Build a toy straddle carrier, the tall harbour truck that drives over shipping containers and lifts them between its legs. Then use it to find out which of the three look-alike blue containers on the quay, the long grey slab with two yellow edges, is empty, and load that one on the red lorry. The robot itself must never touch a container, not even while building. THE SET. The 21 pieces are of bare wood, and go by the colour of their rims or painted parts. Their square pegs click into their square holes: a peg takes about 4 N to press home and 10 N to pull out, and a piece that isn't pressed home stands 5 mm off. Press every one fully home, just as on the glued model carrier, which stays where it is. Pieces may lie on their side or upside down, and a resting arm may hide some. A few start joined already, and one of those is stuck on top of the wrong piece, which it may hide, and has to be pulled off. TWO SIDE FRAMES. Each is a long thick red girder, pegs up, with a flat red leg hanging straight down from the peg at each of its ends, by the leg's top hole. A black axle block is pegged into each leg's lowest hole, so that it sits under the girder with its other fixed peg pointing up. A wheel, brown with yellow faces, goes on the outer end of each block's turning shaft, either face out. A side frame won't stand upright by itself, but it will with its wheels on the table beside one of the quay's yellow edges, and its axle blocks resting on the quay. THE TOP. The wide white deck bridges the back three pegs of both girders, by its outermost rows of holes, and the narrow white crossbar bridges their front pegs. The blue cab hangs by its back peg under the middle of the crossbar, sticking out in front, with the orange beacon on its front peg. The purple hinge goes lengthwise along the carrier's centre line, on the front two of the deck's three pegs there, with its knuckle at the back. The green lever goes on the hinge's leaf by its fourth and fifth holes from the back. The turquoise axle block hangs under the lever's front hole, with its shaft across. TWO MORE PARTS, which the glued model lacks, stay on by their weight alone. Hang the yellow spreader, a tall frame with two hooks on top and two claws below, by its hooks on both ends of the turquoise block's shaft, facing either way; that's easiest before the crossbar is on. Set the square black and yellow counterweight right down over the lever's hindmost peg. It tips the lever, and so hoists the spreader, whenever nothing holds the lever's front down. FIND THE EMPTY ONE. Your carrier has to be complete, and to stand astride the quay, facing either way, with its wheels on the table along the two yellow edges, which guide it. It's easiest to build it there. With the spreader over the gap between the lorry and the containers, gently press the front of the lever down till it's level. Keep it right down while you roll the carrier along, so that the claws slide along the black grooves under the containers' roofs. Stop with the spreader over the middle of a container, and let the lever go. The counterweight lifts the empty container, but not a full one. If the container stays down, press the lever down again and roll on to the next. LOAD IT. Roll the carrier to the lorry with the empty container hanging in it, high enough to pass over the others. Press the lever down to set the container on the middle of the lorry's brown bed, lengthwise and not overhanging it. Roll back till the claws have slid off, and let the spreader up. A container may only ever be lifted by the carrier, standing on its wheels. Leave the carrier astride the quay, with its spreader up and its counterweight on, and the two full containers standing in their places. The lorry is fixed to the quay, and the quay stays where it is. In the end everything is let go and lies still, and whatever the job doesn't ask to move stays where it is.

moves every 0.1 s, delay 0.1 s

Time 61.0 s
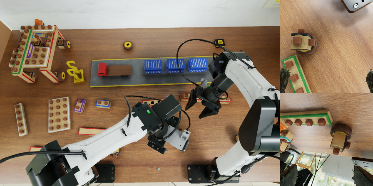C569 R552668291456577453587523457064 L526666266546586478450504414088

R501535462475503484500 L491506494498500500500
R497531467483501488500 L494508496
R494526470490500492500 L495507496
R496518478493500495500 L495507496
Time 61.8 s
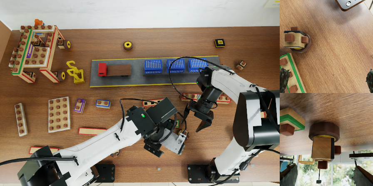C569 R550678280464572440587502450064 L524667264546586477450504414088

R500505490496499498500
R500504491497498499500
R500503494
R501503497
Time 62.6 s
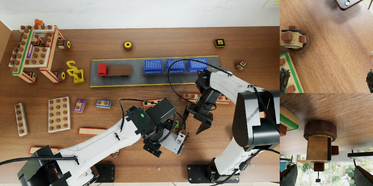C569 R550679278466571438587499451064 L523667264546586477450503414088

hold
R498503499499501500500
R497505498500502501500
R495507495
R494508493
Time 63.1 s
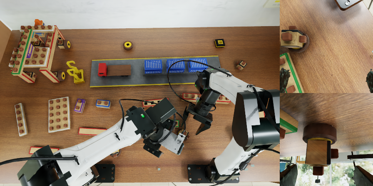C569 R550681277466571438587499451064 L523667264546586477450503414088

R492508491
R491508490
R490508491
R490508492500503501500
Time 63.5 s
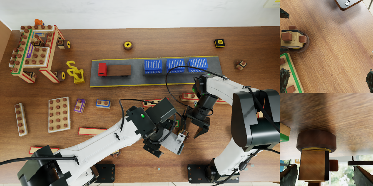C569 R549685274467571438588499452064 L523667264546586477450503414088

R490506494500503501500
R491505495500503501500
R493501498500503501500
R495499500500503501500
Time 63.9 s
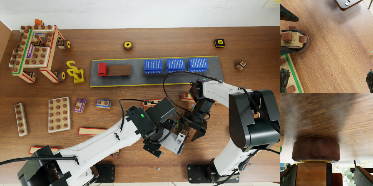C569 R547688272467571438588499452064 L523667264546586477450503414088

R496497501500503501500
R496497502500503501500
R496497502500503502500
R496497502
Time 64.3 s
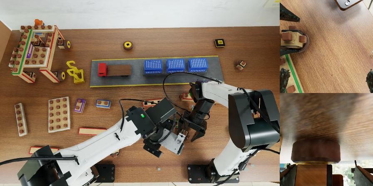C569 R546688271467571438587498451064 L523667264546586477450503414088

R497497502
R498498501
R499498501
hold
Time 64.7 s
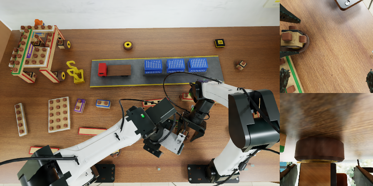C569 R545688271465570438586500450064 L523667264546586477450503414088

hold
R501499501501500500460
R501499501501499500460
R500499500501499500460
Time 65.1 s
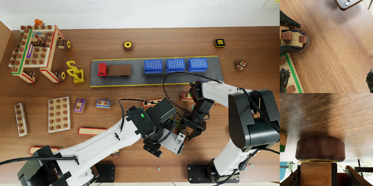C569 R545688271464570438586500449042 L523667264546586477450503414088

R500499500501499499460
R501500500501500499460
R501500500500500499460
hold
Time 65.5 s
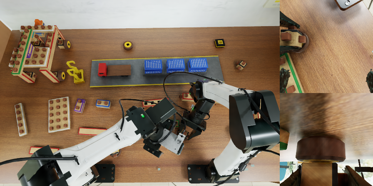C569 R545688272464571439586500449042 L523667264546586477450503414088

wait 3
R499486504501499500490 L497500489500502497500
R498472508503499500490 L494500478499503493500
R491465516508493499490 L491499469497505491500
R485467524512486498490 L493498464496507490500
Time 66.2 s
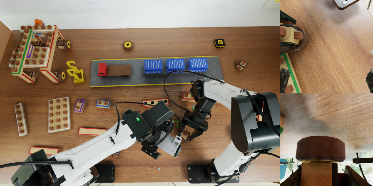C569 R545682271465570438587499450042 L522668262550584478450507414088

R480477524513481496490 L494499460495508490500
R480486524513479494490 L493500459494509490500
R480489526518479494490 L492499459493509491500
R481491527522479493490 L493499460493509491500
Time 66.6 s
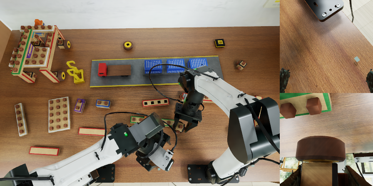C569 R537674279482582445596502472042 L518668250559576472443514419088

R482495526524480493490 L489494473494504494500
R482495528526482494490 L483490486495499498500
R484497526526484494490 L482482500498494500500
R486499524525485494490 L482477509500491500500
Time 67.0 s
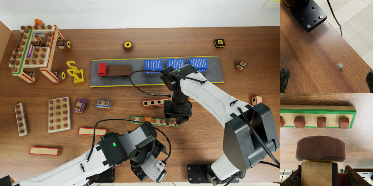C569 R532674284496592461600501492042 L514666244562572469441516420088

R486499523526487495490 L481477514500488500500
R486499524527488496490 L482475517502487500500
R487499523528490496490 L483473519503486501500
R488500522527492496490 L482473519503486501500
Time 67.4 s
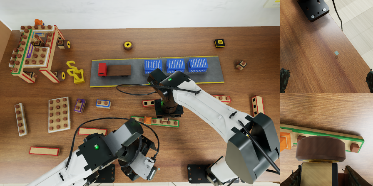C569 R525675292501599488600500507042 L506661247564573476451514414088

R487500523528494497490 L481475520503485502500
R487499524529495498490 L481475520503485502500
R487498523529497499490 L480475520503484502500
R488498523528499499490 L480475520503484502500
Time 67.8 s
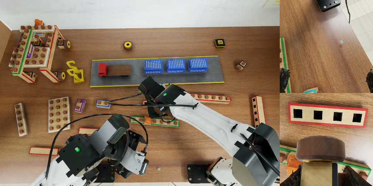C569 R518676299499598519599498516042 L498654252565575487465514407088

R488498524528501500490 L479476519503484502500
R488499524528503501490 L479476519503484503500
R490503522526504501490 L479477518503484503500
R492508520523505500490 L480477518503484503500
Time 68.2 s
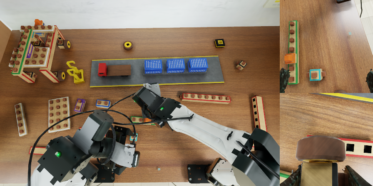C569 R510677306493588548599499517042 L490648257563577500482514403088

R495511517520506500490 L480478517503484503500
R496517515517507500490 L480478517503484503500
R502526508510505497490 L479481517501484504500
R506530504505504496490 L479482518500484504500
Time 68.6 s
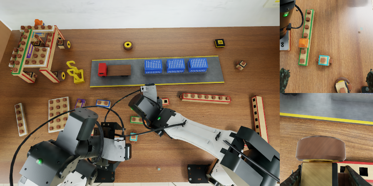C569 R505679312489574566599503513042 L483643261560579513500516401088

R506518502503503496490 L482483517500486504500
R503505502502502498490 L484484515500488504500
R501499502503502499490 L489491508500493503500
R500499502 L493496503500496502500
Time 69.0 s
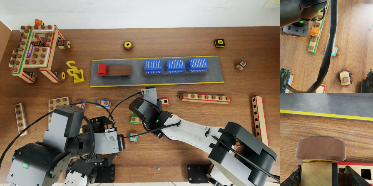C569 R507684312492573568599501511042 L478639265555580522515516402088

R500499502 L497498501
R500500502 L498498501
R500500502 L499498501
L499498501
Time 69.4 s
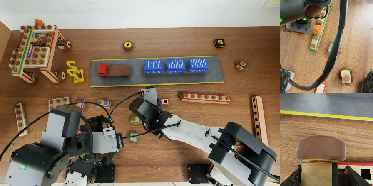C569 R507684313492572569599501511042 L477638265554581523517517403088

L499498501
R501502501 L499498500
R501503500 L499498500
R500503500 L500497501
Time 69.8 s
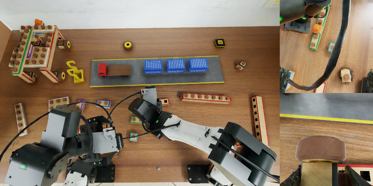C569 R506683313492571570600501510042 L476639265554581523517516403088

R500503499 L500497501
R500503499
hold
hold
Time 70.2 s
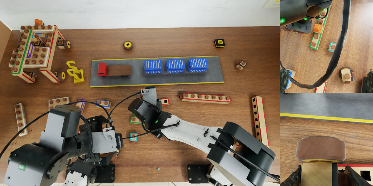C569 R506684313493571570600500510042 L476638265553581523517517403088

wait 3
R500501501
R500502501
R499503501
R500503501
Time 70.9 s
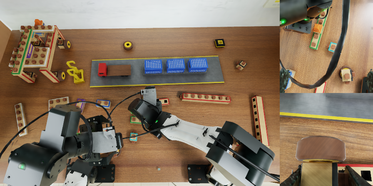C569 R506685313493571570600500510042 L476638265553581523517517403088

R500504501499500499490
R500504500
R500503501
R500502501
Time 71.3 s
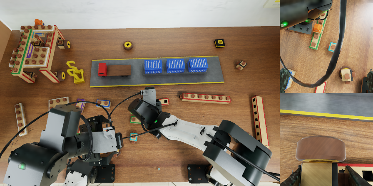C569 R507686313494572569600499510042 L476638265553581523517516403088

R499501501
R499502501
R499502501
hold
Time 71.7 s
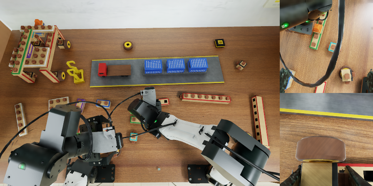C569 R506687313494572570600499510042 L476638265553581523517516403088

R500502500
R501503500
R501503500
R501503500
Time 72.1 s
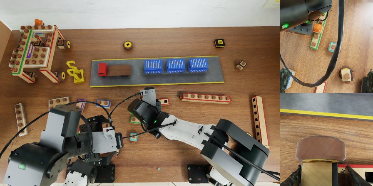C569 R506687313494571570600499510042 L476638265553581523517516403088

R500503500499500499490
R500503500
hold
hold
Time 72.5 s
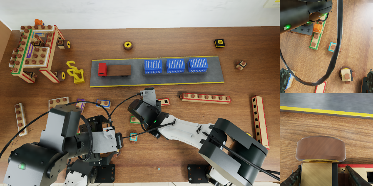C569 R507688313494572569600499510042 L476638265553581523517516403088

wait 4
R501510496498498499490
R503520492496497499490
R506526487494496497490
R510532481490495495490
R511532479489495494490
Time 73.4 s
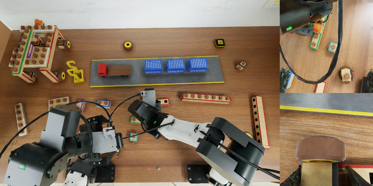C569 R506689313494571570600500510042 L476638265553581523517516403088

R513536477487494493490
R513536477487495493490
R513535477488495493490
R512535478488495494490
R512535478488495494490
R509525484492496496490
R505514491496497498490
R503508495498498498490
R502501499500499499490
R501502499
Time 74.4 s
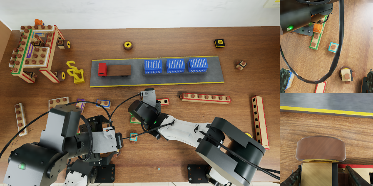C569 R506689313493571570600500510042 L476638265553581523517516403088

R501502498
R501502498
R501502498
R501502498
R501502498
R501502498
R501502498
R501502498
R501502498
R501502498
R502502498
R501502498
R504510494497499498490
R506518490494498496490
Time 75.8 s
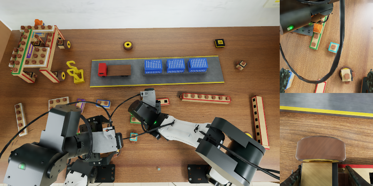C569 R506689313493570571599500510042 L476638265553581523517516403088

R509527484491497495490
R512536478488496493490
R515541475485495491490
R517546471483495490490
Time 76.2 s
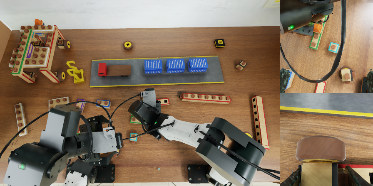C569 R506689313493570571599500510042 L476638265553581523517516403088

R517545472483495490490
R516544473484495491490
R515543473484495491490
R515543473484495491490
R509530482489496494490
R504516492494498496490
R501507497498499498490
R499500501501500499490
hold
hold
hold
R500502500
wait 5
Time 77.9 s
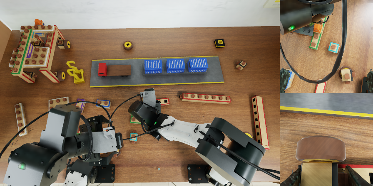C569 R506689313493570571599499510042 L476638265553581523517516403088

hold
hold
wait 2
R497482502501500502490
R494462505503500504490
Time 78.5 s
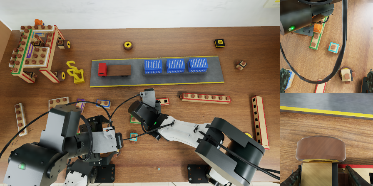C569 R506689313493570571599498511042 L476638265553581523517516403088

R505457503503503504490
R515454503504507506490
R519453507506511509490
R525457508507514510490
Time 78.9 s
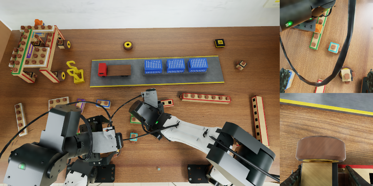C569 R510685310498574567599492511042 L476638265553581523517516403088

R532465508507517509490
R537472506507518508490
R538481505507519508490
R539486506507519508490
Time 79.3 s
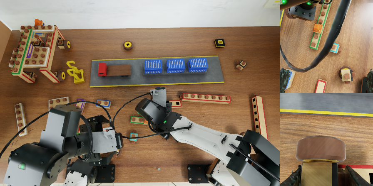C569 R521681309506574567600494499042 L476638265553581523517516403088

R539495505506519506490
R538501504506519505490
R530504505507517505490
R523504507508515506490
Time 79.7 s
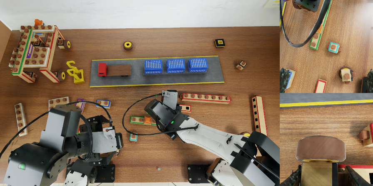C569 R532686308515575565599493485043 L476638265553581523517516403088

R515507508508511506490
R511511507507509504490
R508506507506507503490
R508504504504506503490
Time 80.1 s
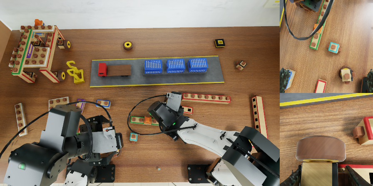C569 R534689309517572568598496480043 L476638265553581523517516403088

R508504501501505503490
R508504500501505502490
R508504500500505502490
R508504500500505502490
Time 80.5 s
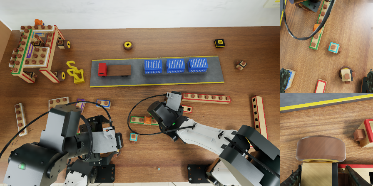C569 R534689310517570569598497479043 L476638265553581523517516403088

R508504500500504502490
R508504500500504502490
R508504500500504502490
R508504500500504502490
R508504499500504502490
R508504499500504502490
R508504500500504502490
R508504500500504502490
R508504499500504502490
R508504499500504502490
R508504500500504502490
R504500500500502501508
R500497500500500500500
R500497500500500500540
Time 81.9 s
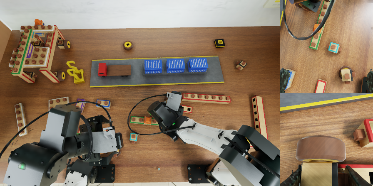C569 R534689310517570569598497479043 L476638265553581523517516403088

R500497501501501501540
R499493504502501503527
R498491505503501503508
R498491505503502503500
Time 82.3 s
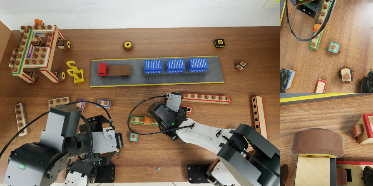C569 R535691309518572567598494480087 L476638265553581523517516403088

R498490505504502504500
R498490505504502504500
R498491505504502503500
R492478498505502505500 L500508513498495501486
R487467491505501506500 L500517526497491501486
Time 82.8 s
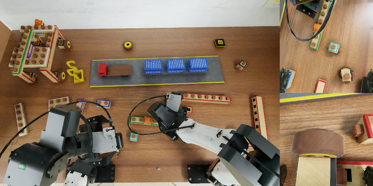C569 R535690309518572567598494480089 L476638266553581524517517403085

R485462486505502506500 L499525541495485502493
R485464485505502506500 L496532547492480503500
R490471486505503505500 L495534557492475503500
R492476488505503504500 L494535563493472503500
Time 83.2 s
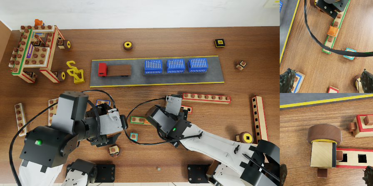C569 R532681302516572568598496481089 L479642281552580530528517405075

R497488492503503502500 L492534570494470502500
R501499495501503500500 L491533575495468501500
R503502498 L490533576495467500500
R502501499 L490533576496466499500
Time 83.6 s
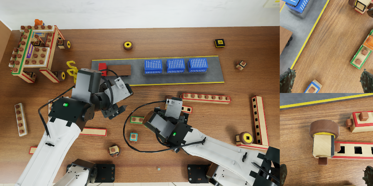C569 R531678299516571568598498479089 L480654309542582540553514417075

R501501499 L490529579498466498500
R502501499 L490525580500465496500
R501501499 L490525581500465495500
R501501499 L490526580501465494500
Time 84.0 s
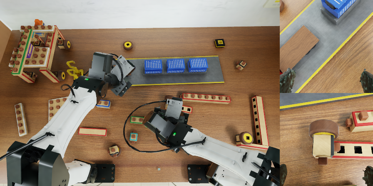C569 R531678299516571568598498479089 L481663332533581549573511433075

L490525578502466494500
L489523574502468494500
L489520568503470494500
L489518564504472494500
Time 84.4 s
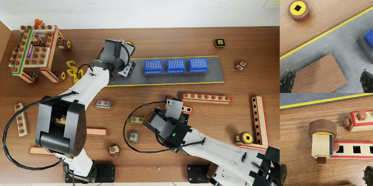C569 R532678299517571569598497478089 L482673357523578558589506456075

L489518557504475494500
L489517552504477495500
L489517545503480496500
L490516541503482496500
